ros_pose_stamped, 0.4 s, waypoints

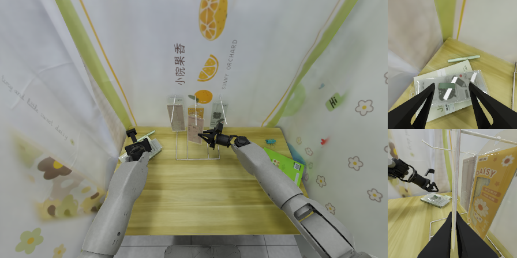R 640 21 160, 31 95 1, 95 -31 0, 7. L 607 353 100, 66 34 -67, 45 -89 0, 69. Base. Head 0 53. Camera 161 60 828, 61 -1 -79, -1 -100 0
right_pose: {position: {x: 0.6398, y: 0.0211, z: 0.1595}, orientation: {x: -0.568, y: -0.414, z: -0.575, w: 0.419}}
right_gripper: {position: 0.0073}
left_pose: {position: {x: 0.6072, y: 0.3531, z: 0.1000}, orientation: {x: -0.889, y: -0.212, z: -0.396, w: 0.094}}
left_gripper: {position: 0.0686}
base: {forward: 0.0000, left: 0.0000, turn_left: 0.000}
head: {pan: 0.000, tilt: 0.927}

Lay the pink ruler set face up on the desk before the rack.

right_pose: {position: {x: 0.5661, y: 0.0212, z: 0.1660}, orientation: {x: -0.570, y: -0.415, z: -0.570, w: 0.422}}
right_gripper: {position: 0.0049}
left_pose: {position: {x: 0.6072, y: 0.3531, z: 0.0999}, orientation: {x: -0.889, y: -0.212, z: -0.395, w: 0.094}}
left_gripper: {position: 0.0697}
base: {forward: -0.0001, left: 0.0000, turn_left: -0.001}
